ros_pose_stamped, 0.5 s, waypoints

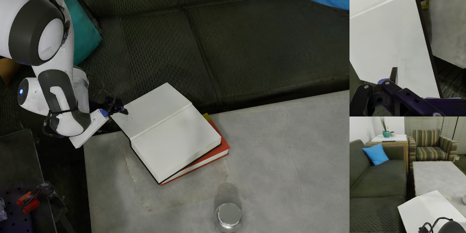R 406 390 61, 64 -1 -77, -77 -1 -64, 89. Camera 315 -312 1093, 21 52 -83, 92 -38 0
pose: {position: {x: 0.4063, y: 0.3897, z: 0.0608}, orientation: {x: -0.668, y: 0.661, z: -0.247, w: 0.236}}
gripper: {position: 0.0890}

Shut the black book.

pose: {position: {x: 0.4468, y: 0.3985, z: 0.0491}, orientation: {x: -0.660, y: 0.660, z: -0.253, w: 0.256}}
